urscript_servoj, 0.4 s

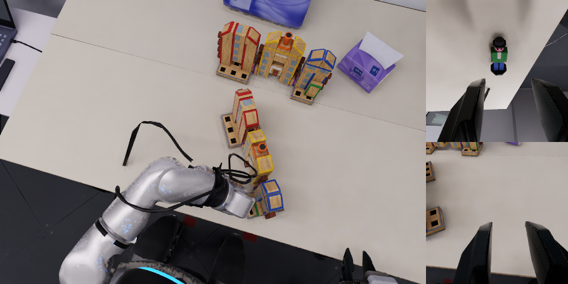R joints 27 -44 -49 -31 47 45 36, 236 -302 143, 87 24 -43, 25 -97 -2, 30. L joints -106 4 -115 16 -89 87 -27, 213 93 59, -14 55 -82, -98 -19 4, 41. Camera 137 -22 857, 26 12 -96, 43 -90 0
servoj([0.4765, -0.7701, -0.8495, -0.5370, 0.8253, 0.7878, 0.6283]) # right
rq_move(162) # right
servoj([-1.8536, 0.0679, -1.9986, 0.2777, -1.5586, 1.5108, -0.4633]) # left
rq_move(128) # left

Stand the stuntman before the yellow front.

rq_move(159) # right
servoj([-1.8680, 0.0669, -2.0112, 0.2808, -1.5321, 1.5071, -0.4792]) # left
rq_move(126) # left
